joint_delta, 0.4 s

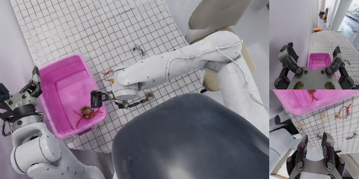R joints 0 -71 -6 -102 -5 15 74, 313 40 203, -2 19 -98, 94 -34 -8, 48. L joints 73 -85 -101 -141 78 -2 -66, 472 289 490, 99 0 -12, 0 -100 0, 121. Camera 186 25 1043, 16 -8 -98, -43 -90 0

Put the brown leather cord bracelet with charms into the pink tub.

R471612394445405419456519
